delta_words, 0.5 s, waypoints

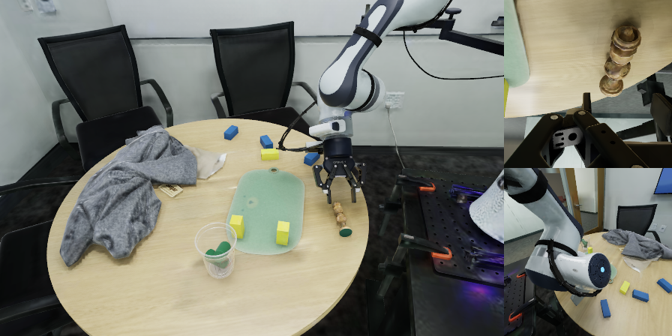R 218 585 563, 2 69 -72, 100 -2 1, 60. Camera 651, -2 64 77, 100 3 0

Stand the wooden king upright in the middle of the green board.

R right 4 down 47 near 21 tipaway 1 tipleft 1 close 1
